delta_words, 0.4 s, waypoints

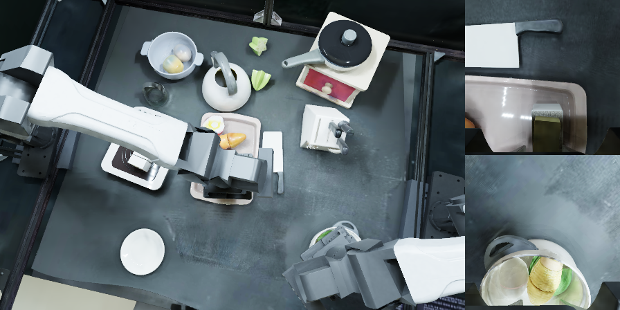R 225 658 -41, 3 100 -5, -57 6 82, 44. L -42 687 105, 25 97 -1, -6 1 -100, 43. Camera 712, -1 97 24, 100 1 0

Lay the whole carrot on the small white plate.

R left 10 up 96 away 25 tipaway 1 cw 9 tipleft 6 open 1 L right 16 up 86 away 29 tipnear 1 ccw 9 tipright 1 open 6
